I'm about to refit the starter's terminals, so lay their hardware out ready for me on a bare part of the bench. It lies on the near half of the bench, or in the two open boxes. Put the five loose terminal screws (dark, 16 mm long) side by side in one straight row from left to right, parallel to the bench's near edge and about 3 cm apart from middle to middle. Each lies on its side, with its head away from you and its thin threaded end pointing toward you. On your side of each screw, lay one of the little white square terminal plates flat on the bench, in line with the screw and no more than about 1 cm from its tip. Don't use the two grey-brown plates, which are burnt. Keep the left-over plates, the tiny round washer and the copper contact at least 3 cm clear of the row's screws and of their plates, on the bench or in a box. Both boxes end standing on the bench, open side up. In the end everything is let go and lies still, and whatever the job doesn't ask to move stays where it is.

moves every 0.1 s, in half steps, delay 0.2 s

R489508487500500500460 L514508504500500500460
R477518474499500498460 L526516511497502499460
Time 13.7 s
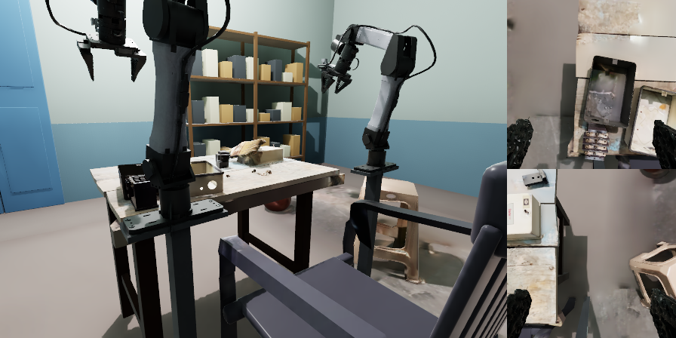C513 R587488562467587536580505560094 L416484431471586542579497561094

R463530455497502499460 L545528515497502499460
R457530444500506500466 L559526519501500502466
R463524449503510501475 L555520516501498504475
R464522453505514503492 L553518515502494506492
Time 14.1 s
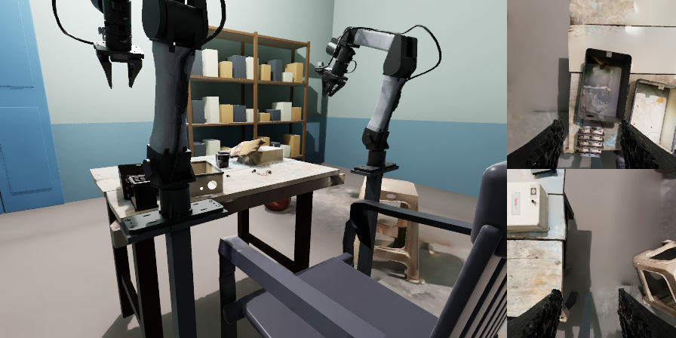C513 R582493556467589532577506564037 L421489433476588540581496559038

R463526455505518503500 L550522518502492506500
R458530453503518503500 L554530519501492504500
R472518471503518503500 L535518512503490503500
R473518473506520505500 L533516513504488505500
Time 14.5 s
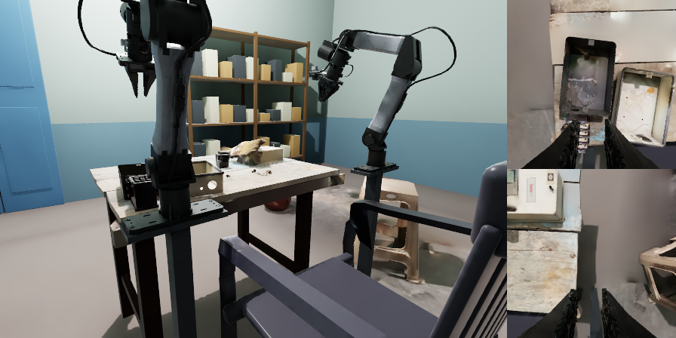C513 R573500544468590530576505565021 L433495436478590538584497555022

R469522468505518503500 L538518515504490505500
R460532452503516501500 L555528520501494504500
R471520469503516503500 L536518514503490503500
R471524474503518503500 L534518514505488503500
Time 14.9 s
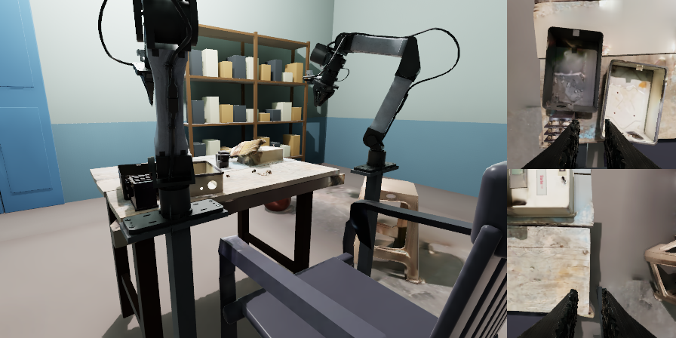C513 R568504537470590530577505564021 L441500439479591537584498554022

R465530469503518501500 L536520516503488503500
R454540454502514499500 L552530519503494503500
R467532468502514499500 L536520514503492503500
R468530472503518501500 L533524517503490503500
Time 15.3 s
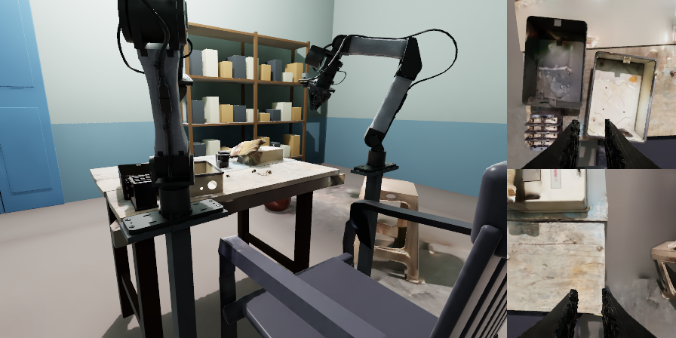C513 R562508529470590530578505563021 L449504442479591535585498553022

R464530467503518501500 L538526521501490504500
R455540456502514499500 L552538526499494503500
R466534467502512499500 L536530520499492503500
R468534470502514499500 L531528518501490502500
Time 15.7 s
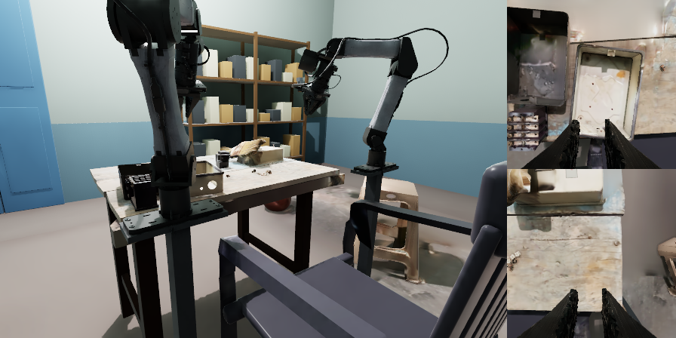C513 R555513521471591529579505561021 L458509444480592535585498552022

R464532465504514501500 L533526519501490502500
R456540453504512499500 L546534521
R466530467504512499500 L535528516499494503500
R465526469503514501500 L523522514501494504500
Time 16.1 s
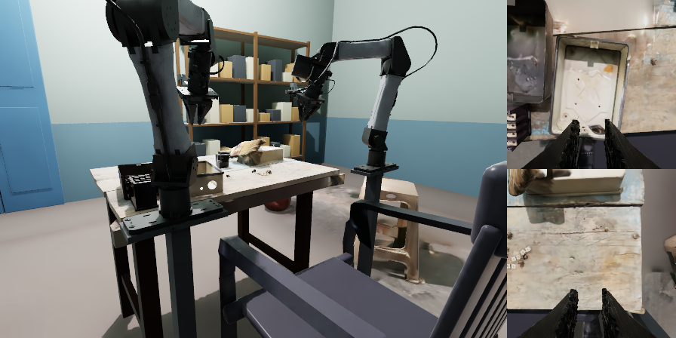C513 R549519513473592528580505560021 L465514447481592534585498552022

R460522466503514503500 L516516512501494504500
R447528452503510503500 L523518512501496504500
R456516466504510505500 L515516508499496504500
R456512468504510505500 L506510505500494506500
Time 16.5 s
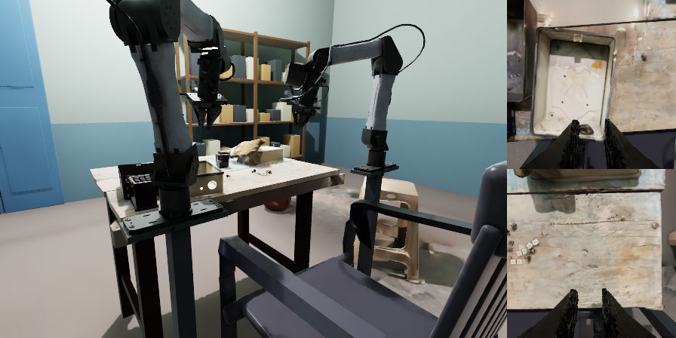C513 R544526506476593528581503559021 L471517450483593533585498552022

R459508471504510507500 L496504501500494506500
R458510467504510505500 L493504498500496506500
R466512471503508503500 L493502498500496506500
R471506482503508503500 L493502498500496506500
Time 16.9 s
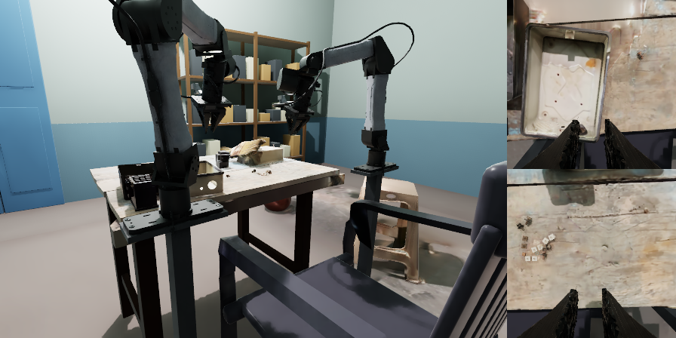C513 R537531498477593527582503558021 L473519451483593532585498553022

R477502486503508503500 L495502497
R479502488505506503500 L495502497
R482502489505506503500 L497504497
R484502490505506503500 L497502497
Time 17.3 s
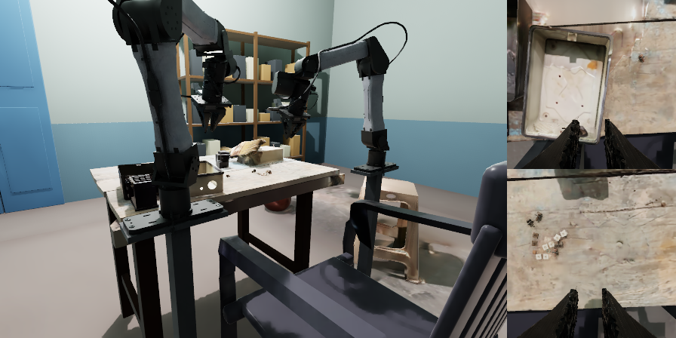C513 R533533494477593527582504556021 L473519451480592533584499554022

R485500492505506503500 L499502496
R485498492505506503500
R485500492504504501500
R489498497504504501500
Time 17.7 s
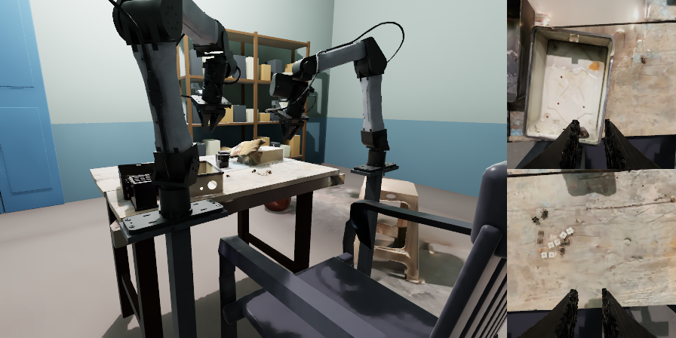C513 R531534492477593527583505556021 L472519451479592533584499554022

R492496502506504500500
R497494503506504500500
R497494503506504500500
R497494503506504500500
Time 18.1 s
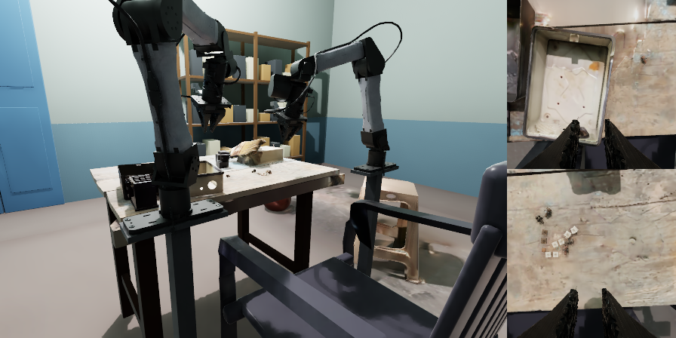C513 R530535491477593527583505555021 L472519451479592533584499554022

R497494505506502500500
R499494504
R504498505
R506498505
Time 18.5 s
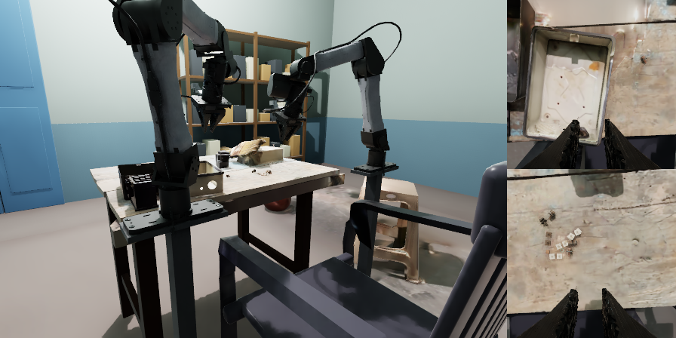C513 R529534491476593528583505555021 L472519451479592533584499554022

R506500505
R507502502
R507502502
R507502502
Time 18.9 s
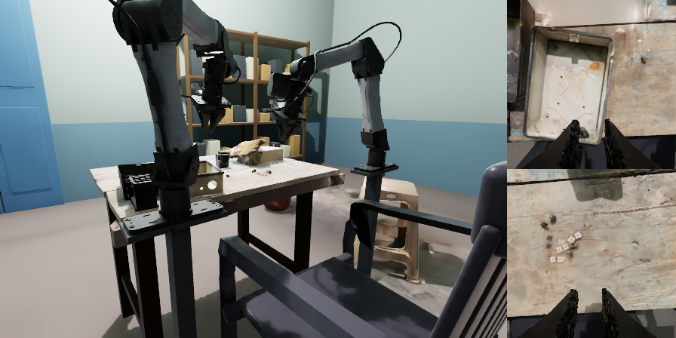C513 R528534491475592529584505555021 L472519451479592533584499554022

R506502500
R504502501
hold
hold
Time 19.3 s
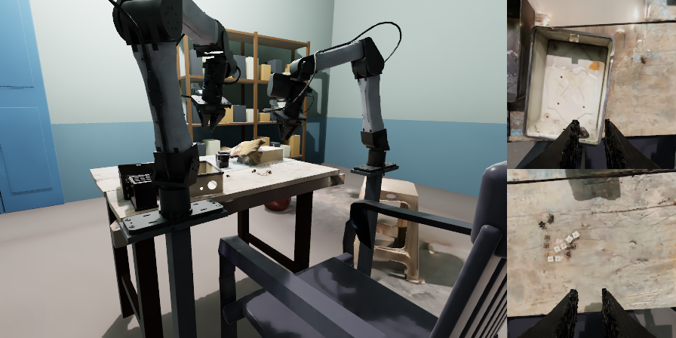C513 R529534491476592530584504555021 L472519451479592533584499554022

hold
R494512500495502497500
R489522499490502495500
R477540499480502490500
R467554496470502486500
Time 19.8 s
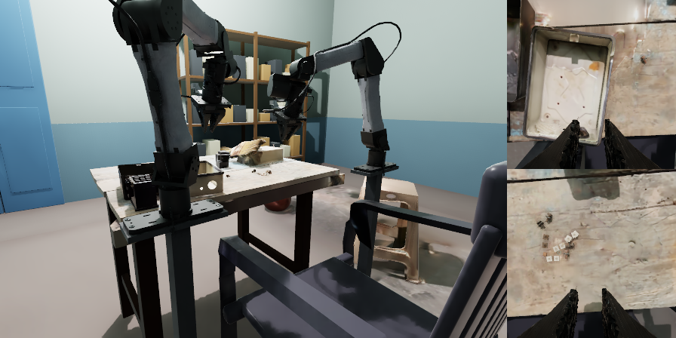C513 R529535491477593530584503555021 L472519451479592533584499554022

R456566495462502485500
R454570487457500484500
R459554482463498491500
R459546477465496494500
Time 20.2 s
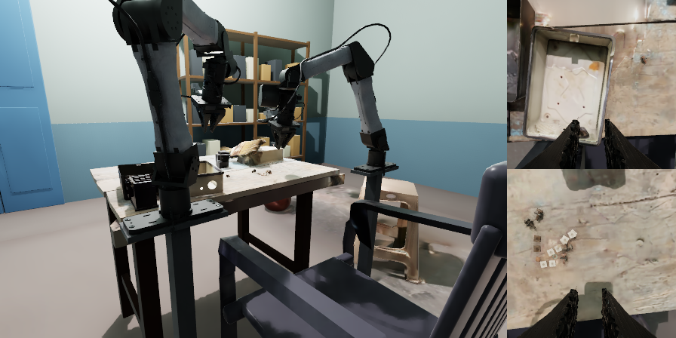C513 R525546493489597520587499550021 L472519451479592533584499554022

R464536478468496498500
R463534482470496497500
R468532485472496498500
R474520485477496501500
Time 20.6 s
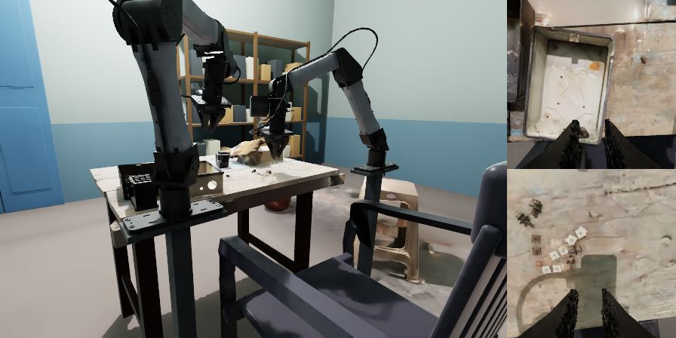C513 R522552492495599510587499549021 L472519451479592533584499554022

R481516485482496502500
R481514487485496505500
R482518489485496505500
R482522491487496504500
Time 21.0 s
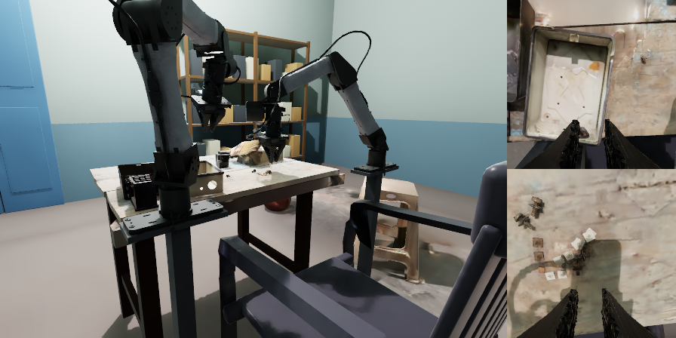C513 R520556491498600504587500549021 L472519451479592533584499554022

R483524493487498504500
R485526492486498502500
R486520494489498504500
R487514493489496504500
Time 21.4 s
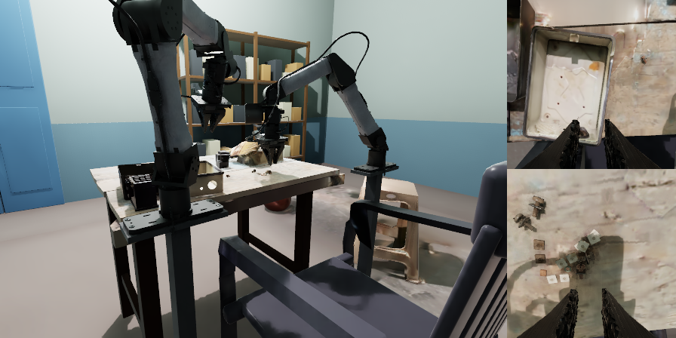C513 R520558491498600503587500549021 L472519451479592533584499554022

R487510493489496506500
R487508493489496506500
R489508493489498506500
R489508493489498504500
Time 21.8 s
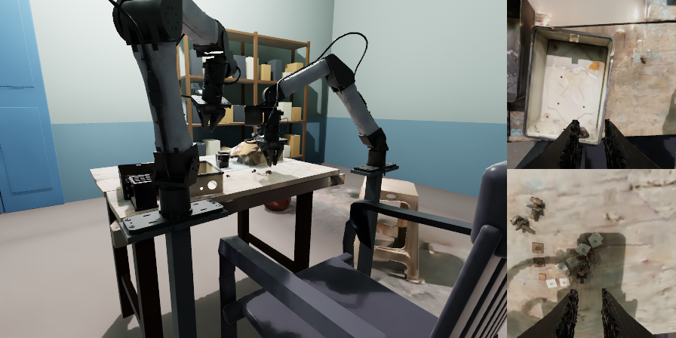C513 R519559491498600502587500549021 L472519451479592533584499554022

R494508495490498503500
R499508496494498502500
R501508496
R503504497
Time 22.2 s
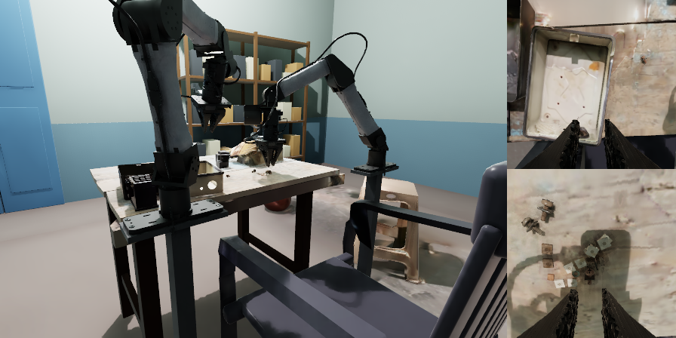C513 R518559490496600499587504549021 L472519451479592533584499554022

hold
hold
R504502501
hold
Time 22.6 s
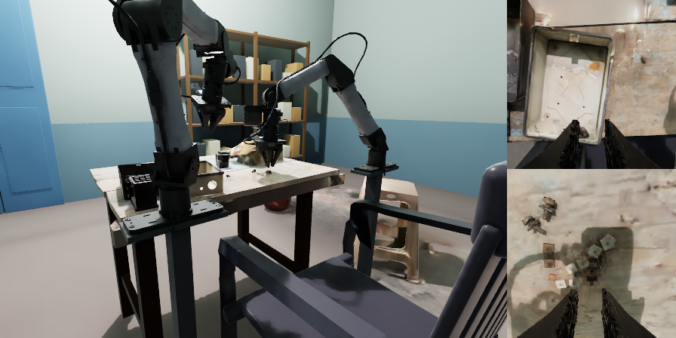C513 R517560490496600497587505550021 L472519451479592533584499554022

hold
hold
hold
R499504498
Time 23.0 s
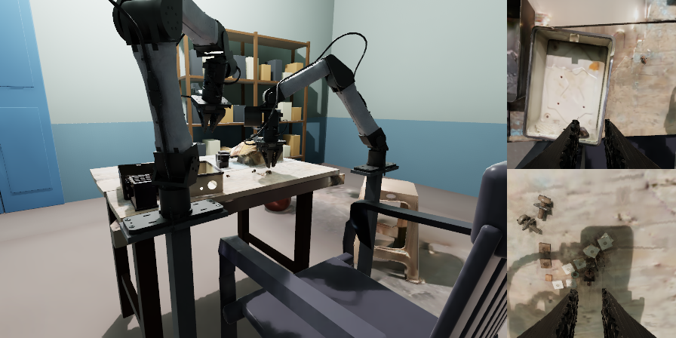C513 R518560490496600497587504550021 L472519451479592533584499554022

R499512498
R499512498
R499516498
R497518497
R499520498
R499522498
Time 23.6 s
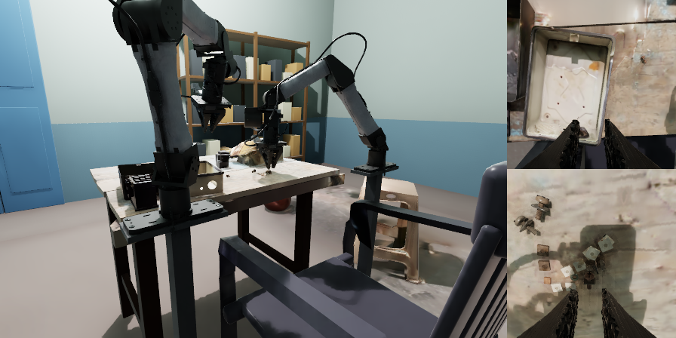C513 R518561490496600497587505550021 L472519451479592533584499554022

R499524498
R499520498
R499516498
R499510498
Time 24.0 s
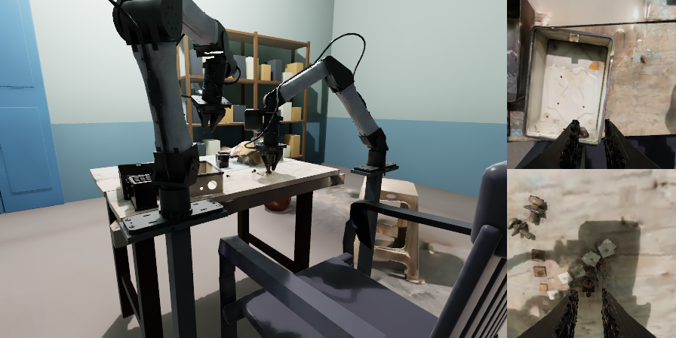C513 R518564490496600497587505550021 L472519451480592533584499554022

R497506499
R500506500
R500506500
R500506500
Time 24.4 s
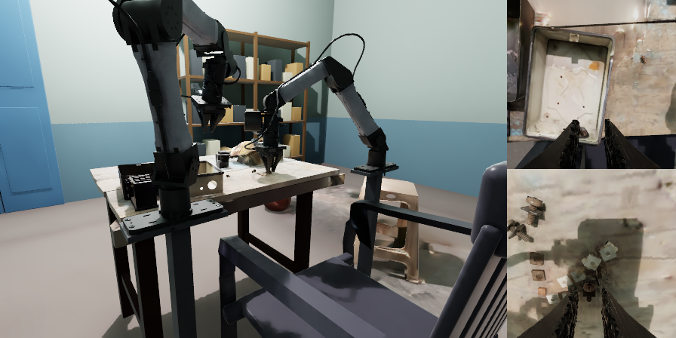C513 R518565490496600497587505550021 L472519451480592533584499554022

hold
hold
hold
hold
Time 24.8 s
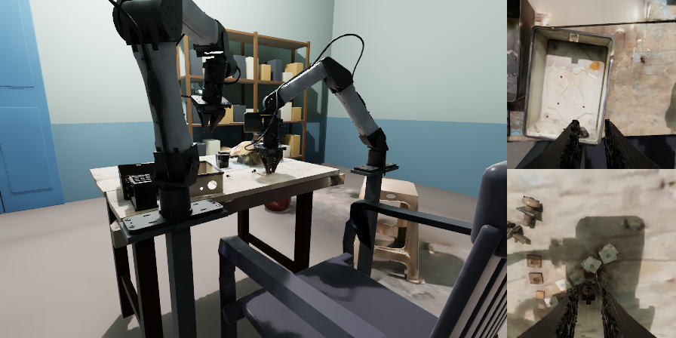C513 R518565490496600497587505550021 L472519451480592533584499554022

R500498500499502498478
R499498498499502498478
R499498498499502498492
R500498500500502500492
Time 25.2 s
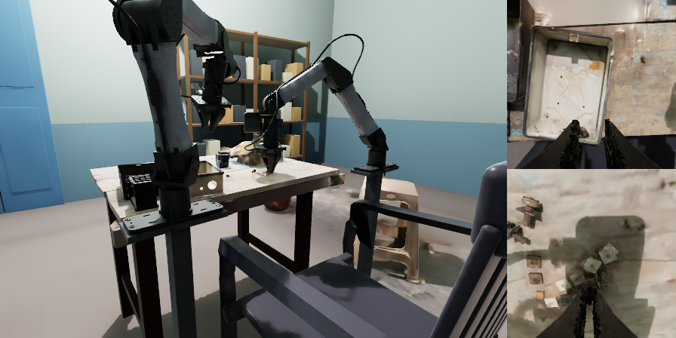C513 R518566490496600497587504550008 L472519451480592533584499554022

R500498500500502500492
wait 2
R500486500
R500474500
R500452500
R502432499
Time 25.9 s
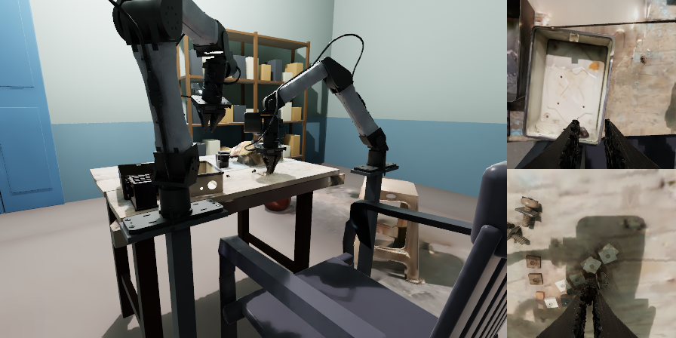C513 R518565490496600497587505549008 L472519451480592533584499554022

R529428491499494498492
R557430482499488498492
R584444474499482498492
R596456465500478500492
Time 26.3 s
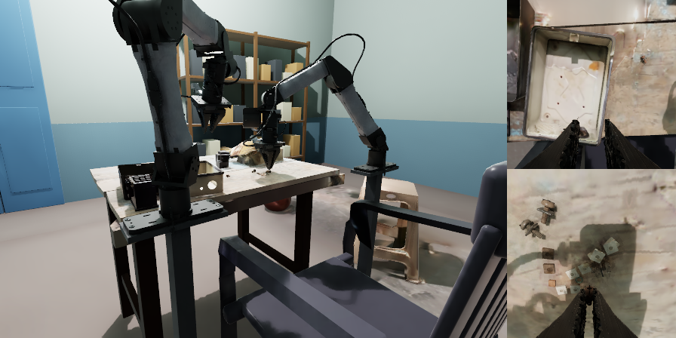C513 R518561490497600497587504549008 L472519451480592533584499554022

R583468470501478502492
R556492478499482504492
R529508487499486509492
R510508491497488511492
